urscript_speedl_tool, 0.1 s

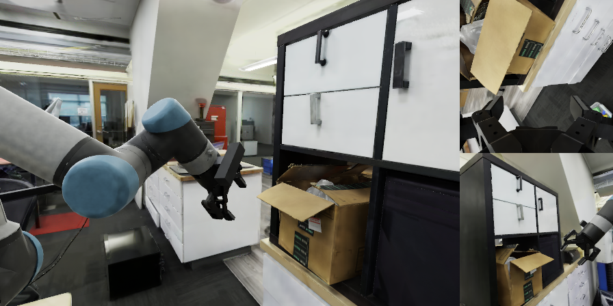R 22 204 583, 50 72 49, -32 67 -67, 85. Camera 483, 0 14 99, 100 -2 0

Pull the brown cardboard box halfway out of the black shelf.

speedl(in_tool([0.010, -0.026, 0.053, 0.26, 0.10, 0.12]), a=5)
rq_move(0)
